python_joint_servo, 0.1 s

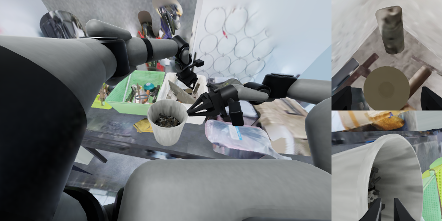R joints -29 90 -31 -146 0 -48 -31, 293 -21 178, -16 88 -44, 27 47 84, 9. L joints -81 8 -69 -63 63 51 -24, 595 -79 86, 24 -42 -88, -87 -50 0, 54. Torso joints 708. Base. Camera 62 59 424, 70 0 -72, 0 -100 0
right.servo_j([-0.511, 1.572, -0.538, -2.550, -0.008, -0.832, -0.540])
right.gripper.move(0.009)
left.servo_j([-1.407, 0.143, -1.204, -1.101, 1.102, 0.885, -0.412])
left.gripper.move(0.054)
torso.move(0.708)
base.move(0.000, 0.000, 0.000)

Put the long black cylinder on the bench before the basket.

right.servo_j([-0.555, 1.807, -0.532, -2.535, -0.017, -1.028, -0.365])
right.gripper.move(0.051)
left.servo_j([-1.494, 0.189, -1.193, -1.142, 1.075, 0.898, -0.520])
left.gripper.move(0.055)
